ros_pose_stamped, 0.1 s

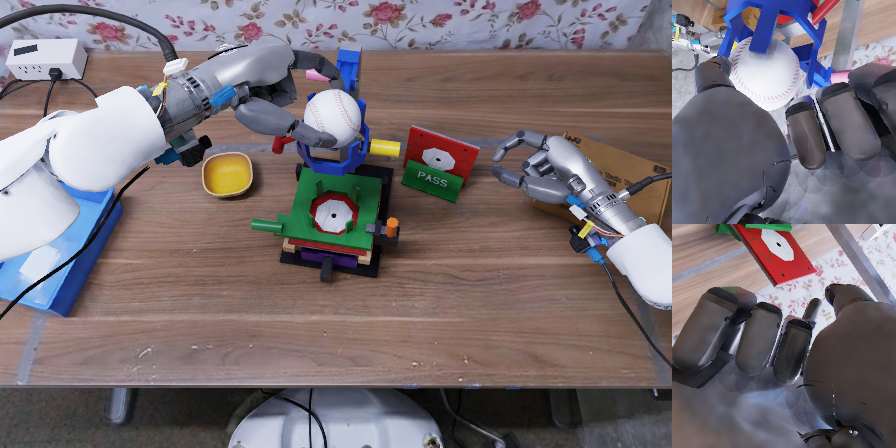R 597 -262 183, 29 85 -44, -93 36 7, 8, tips -42 -152 230, -40 -167 230, -19 -143 134, -1 -140 129, 18 -149 122. L 560 -3 352, -9 -64 -76, 99 -14 0, 64, tips -67 129 229, -69 208 228, -29 149 127, -8 150 123, 8 157 114. Camera 149 -4 863, 46 -1 -89, -4 -100 -1
right_pose: {position: {x: 0.5970, y: -0.2625, z: 0.1835}, orientation: {x: -0.466, y: 0.708, z: 0.324, w: 0.421}}
right_gripper: {position: 0.0080}
right_thumb: {thumb_x: -0.0415, thumb_y: -0.1520, thumb_z: 0.2299}
right_index: {index_x: -0.0405, index_y: -0.1675, index_z: 0.2299}
right_middle: {middle_x: -0.0189, middle_y: -0.1427, middle_z: 0.1337}
right_ring: {ring_x: -0.0011, ring_y: -0.1402, ring_z: 0.1286}
right_little: {little_x: 0.0184, little_y: -0.1488, little_z: 0.1224}
left_pose: {position: {x: 0.5599, y: -0.0030, z: 0.3522}, orientation: {x: 0.709, y: 0.615, z: -0.261, w: 0.226}}
left_gripper: {position: 0.0641}
left_thumb: {thumb_x: -0.0670, thumb_y: 0.1290, thumb_z: 0.2285}
left_index: {index_x: -0.0685, index_y: 0.2078, index_z: 0.2282}
left_middle: {middle_x: -0.0290, middle_y: 0.1492, middle_z: 0.1269}
left_ring: {ring_x: -0.0083, ring_y: 0.1501, ring_z: 0.1229}
left_little: {little_x: 0.0084, little_y: 0.1573, little_z: 0.1136}

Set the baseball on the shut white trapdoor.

right_pose: {position: {x: 0.5971, y: -0.2626, z: 0.1834}, orientation: {x: -0.466, y: 0.708, z: 0.324, w: 0.420}}
right_gripper: {position: 0.0090}
right_thumb: {thumb_x: -0.0415, thumb_y: -0.1521, thumb_z: 0.2299}
right_middle: {middle_x: -0.0189, middle_y: -0.1426, middle_z: 0.1337}
left_pose: {position: {x: 0.5600, y: -0.0029, z: 0.3454}, orientation: {x: 0.708, y: 0.615, z: -0.261, w: 0.227}}
left_gripper: {position: 0.0499}
left_index: {index_x: -0.0685, index_y: 0.2077, index_z: 0.2282}
